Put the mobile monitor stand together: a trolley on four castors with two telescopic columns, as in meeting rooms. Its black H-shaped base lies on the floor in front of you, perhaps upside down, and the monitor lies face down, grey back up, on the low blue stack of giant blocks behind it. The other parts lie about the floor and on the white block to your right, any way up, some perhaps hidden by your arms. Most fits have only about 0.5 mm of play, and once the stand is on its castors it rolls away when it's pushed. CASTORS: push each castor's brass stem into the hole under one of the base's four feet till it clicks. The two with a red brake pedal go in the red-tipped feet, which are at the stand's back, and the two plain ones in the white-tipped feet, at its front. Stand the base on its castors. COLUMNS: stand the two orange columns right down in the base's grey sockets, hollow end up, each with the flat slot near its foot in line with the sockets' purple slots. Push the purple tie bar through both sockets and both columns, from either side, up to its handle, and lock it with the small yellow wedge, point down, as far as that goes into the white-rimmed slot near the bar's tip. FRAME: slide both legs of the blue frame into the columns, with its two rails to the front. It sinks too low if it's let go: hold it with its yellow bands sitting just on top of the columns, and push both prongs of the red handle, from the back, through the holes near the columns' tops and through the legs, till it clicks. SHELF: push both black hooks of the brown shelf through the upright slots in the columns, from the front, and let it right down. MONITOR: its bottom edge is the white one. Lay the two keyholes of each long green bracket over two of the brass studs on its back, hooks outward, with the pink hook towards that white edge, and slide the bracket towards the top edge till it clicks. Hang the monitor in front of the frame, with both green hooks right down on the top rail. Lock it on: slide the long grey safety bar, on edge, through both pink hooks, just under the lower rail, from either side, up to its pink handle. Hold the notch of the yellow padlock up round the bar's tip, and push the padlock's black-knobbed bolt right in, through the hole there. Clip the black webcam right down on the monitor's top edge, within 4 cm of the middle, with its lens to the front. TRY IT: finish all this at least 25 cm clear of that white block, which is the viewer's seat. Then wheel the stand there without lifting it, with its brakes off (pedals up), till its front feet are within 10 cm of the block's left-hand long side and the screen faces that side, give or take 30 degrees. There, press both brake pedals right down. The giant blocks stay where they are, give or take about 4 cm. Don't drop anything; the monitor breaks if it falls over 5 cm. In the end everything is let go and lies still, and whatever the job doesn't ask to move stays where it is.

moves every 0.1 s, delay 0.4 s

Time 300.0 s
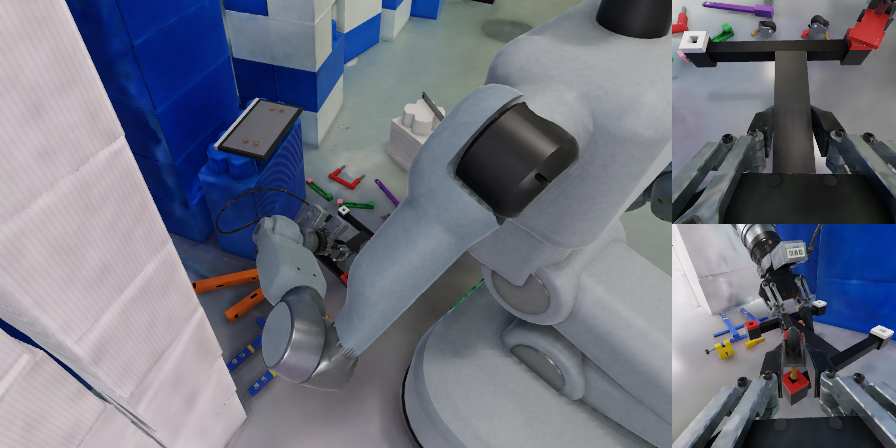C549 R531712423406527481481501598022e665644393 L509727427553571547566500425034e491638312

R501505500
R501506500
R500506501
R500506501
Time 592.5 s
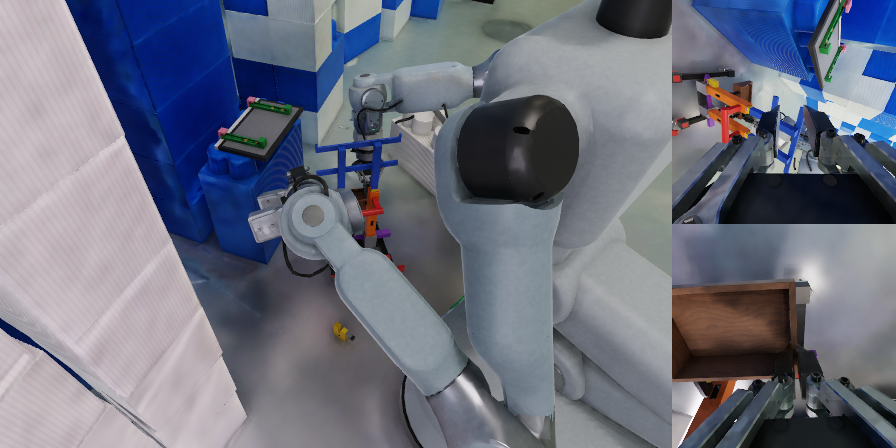C549 R523718460506596473598499519005e606624469 L482645405487554583477417550024e548637278

R499500498 L513512510497510515500e481484482
L513511511498511515514e472478477
L514515509496511515514
L512515509497510515510
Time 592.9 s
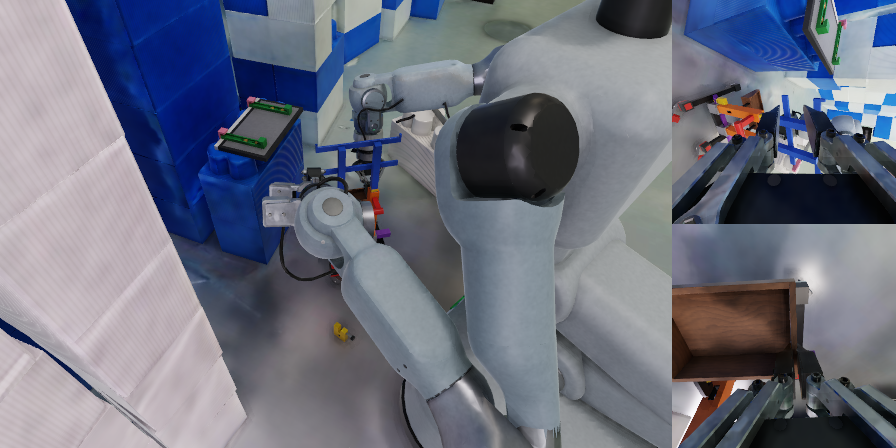C549 R523718460506596473598499519005e606623470 L485649409486554583506417555024e545633273

L513513510497511516500e468482486
L513514509497510516500e460478485
L514515509497511516500
L514515509496511515500
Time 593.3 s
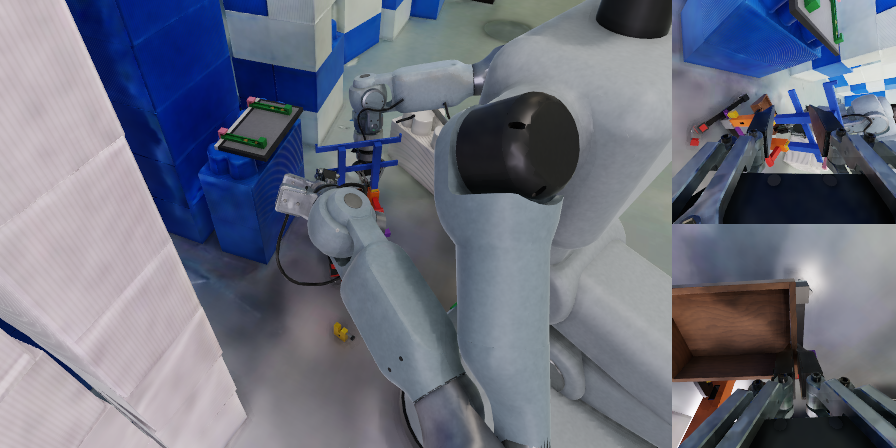C549 R523718460506596473598499519005e606623470 L489653413485553583534424555037e537627268

L511513510497510515500
L511511511498510516500e473494502
L511513509497510516500e473494503
L512513509497511516500
